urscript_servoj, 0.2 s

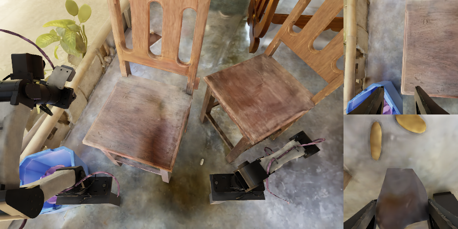R joints -64 185 68 18 -3 34, 93 -480 135, -1 15 -99, -99 14 3, 49. L joints 3 65 76 -69 5 21, 267 311 780, 53 -5 -85, -30 -95 -12, 30. Camera -134 -44 1367, 47 -1 -88, -2 -100 0
servoj([-1.1226, 3.2231, 1.1952, 0.3167, -0.0539, 0.5861]) # right
rq_move(116) # right
servoj([0.0548, 1.1354, 1.3180, -1.1981, 0.0829, 0.3704]) # left
rq_move(169) # left

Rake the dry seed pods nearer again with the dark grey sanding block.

servoj([-1.1216, 3.0055, 0.9899, 0.4308, -0.0432, 0.5375]) # right
rq_move(236) # right
rq_move(170) # left
